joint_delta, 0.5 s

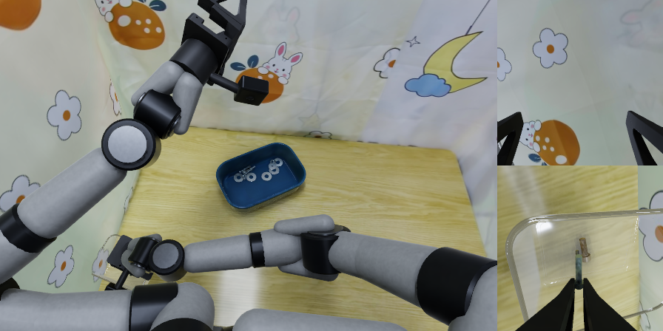R joints -26 -31 -98 -72 -54 27 -71, 189 369 59, 8 29 -95, 25 92 30, 7. L joints 45 103 103 -141 9 17 -20, 454 143 547, 92 -39 8, 23 34 -91, 89. Camera 9 79 830, 53 4 -84, 8 -100 0

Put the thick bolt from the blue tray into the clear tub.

R555480497555462467515493 L500500500500500500500499
